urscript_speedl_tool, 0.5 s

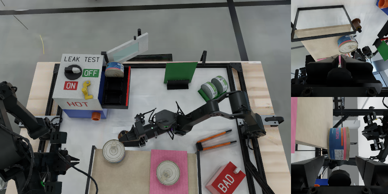R -93 868 223, -93 0 -38, 0 -100 1, 68. L -235 763 132, 57 81 16, 2 -21 98, 0. Camera 1034, -1 90 43, 100 1 0

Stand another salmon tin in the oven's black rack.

speedl(in_tool([-0.002, 0.000, 0.019, 0.00, 0.00, 0.00]), a=5) # right
rq_move(38) # right
speedl(in_tool([0.000, 0.000, 0.000, 0.00, 0.00, 0.00]), a=5) # left
rq_move(255) # left
